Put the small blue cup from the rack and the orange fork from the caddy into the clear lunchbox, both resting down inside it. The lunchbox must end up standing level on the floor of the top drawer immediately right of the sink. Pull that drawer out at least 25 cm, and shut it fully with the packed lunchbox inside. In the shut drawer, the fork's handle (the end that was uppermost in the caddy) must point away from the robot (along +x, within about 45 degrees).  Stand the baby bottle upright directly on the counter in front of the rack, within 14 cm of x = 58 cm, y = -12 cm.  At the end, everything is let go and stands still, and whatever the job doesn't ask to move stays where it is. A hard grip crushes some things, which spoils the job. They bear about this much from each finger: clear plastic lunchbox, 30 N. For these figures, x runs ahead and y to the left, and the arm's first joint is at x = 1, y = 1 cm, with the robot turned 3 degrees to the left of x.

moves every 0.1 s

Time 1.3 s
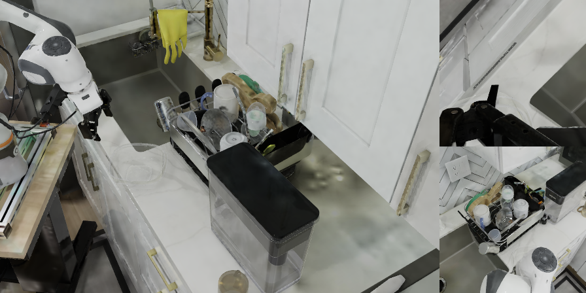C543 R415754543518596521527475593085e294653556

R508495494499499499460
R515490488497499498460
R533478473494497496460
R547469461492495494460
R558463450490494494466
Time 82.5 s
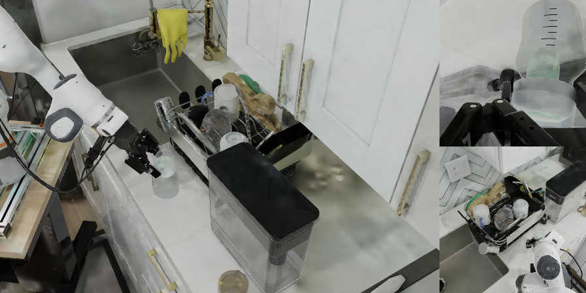C543 R463753500569570480517512598063e336650543

R503500496
R503500496
R503500496
R503500496499501500522
R503499496499501500522
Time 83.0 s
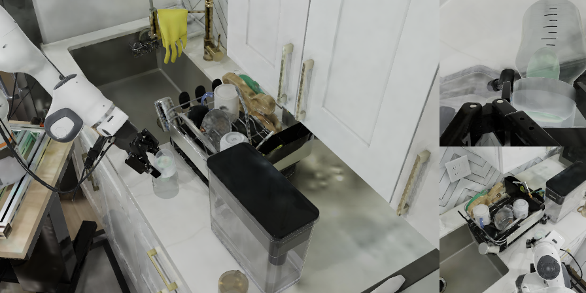C543 R463753500569570480517512598067e336650543

R503499496499501500522
R504497495499501499515
R505493496500501498506
R506491496
R505491497
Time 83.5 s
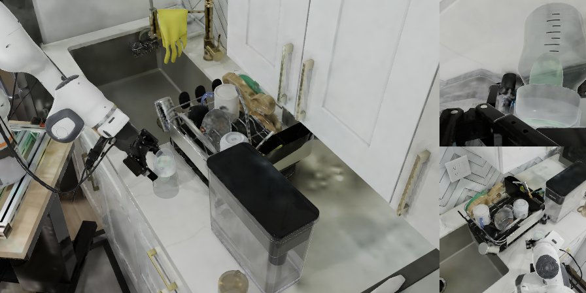C543 R463755500568570479518513598085e338650544

R503493498
R501496500
R500498501
hold
hold
R493491503500499500500
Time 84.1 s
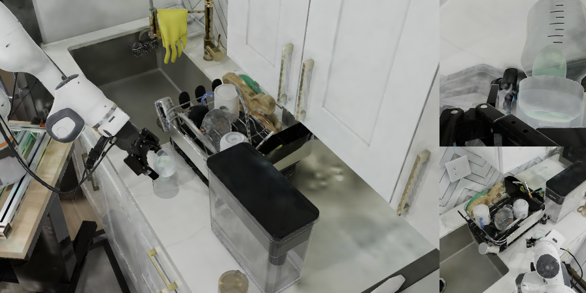C543 R464753499569569478518513598085e338650544

R486482505500497500500
R473467509500495500500e436497486
R461455512501493501500
R455449513501493501500
R453449515502493501500
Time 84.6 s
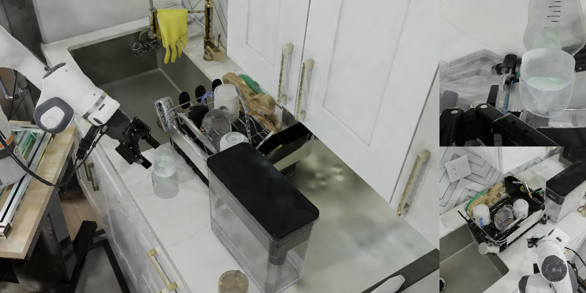C543 R458740500571568481513513598085e321650540

R459462517501493501500
R465476517501494502500
R475491514500496503500
R483501510500498504500
R488507506499499504500
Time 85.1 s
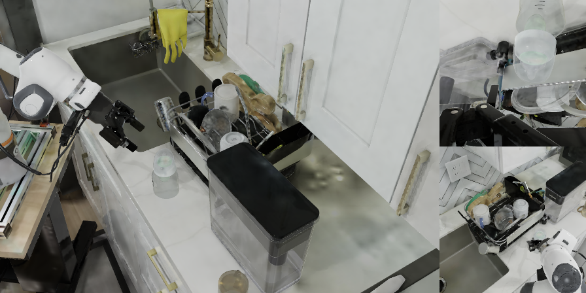C543 R450730504573567487508511599085e300655534

R491509503498500504500
R492509502498500504500
R492509501498500504500
R494507500499500503500
R496504500
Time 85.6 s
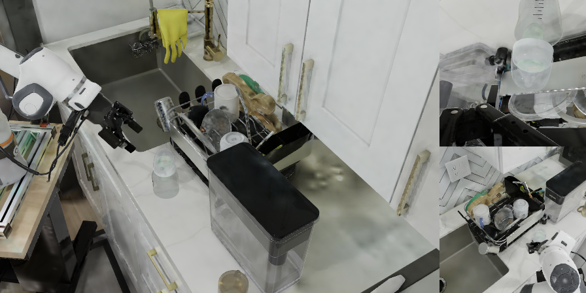C543 R449732504571569486507513599085e299655534

R498501500e499499504
Re500499504
hold
hold
hold
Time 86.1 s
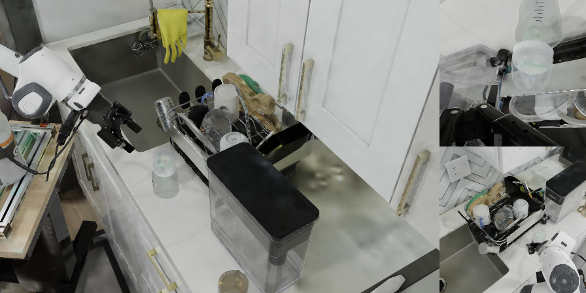C543 R448732504570570486507513599085e298655535

hold
hold
hold
hold
hold
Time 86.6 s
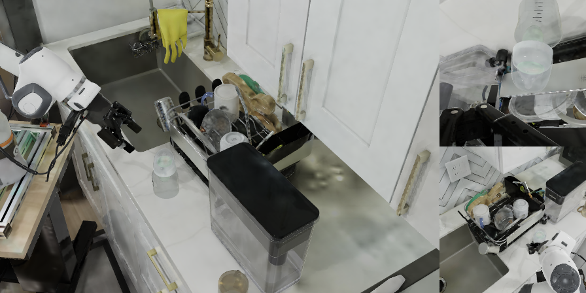C543 R448732504570570486507512599085e298655535

hold
hold
hold
hold
hold
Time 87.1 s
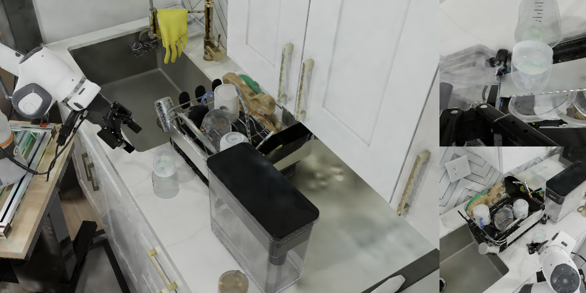C543 R448732504570570486507512599085e298655535

hold
hold
hold
hold
hold
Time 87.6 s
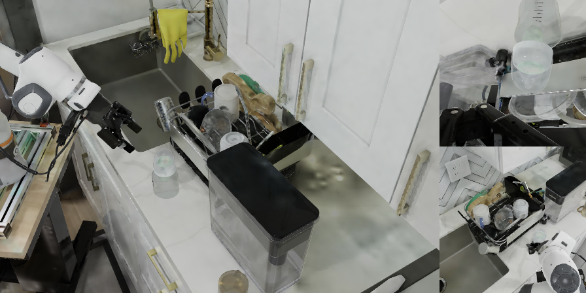C543 R448732504570570486507512599085e298655535

done
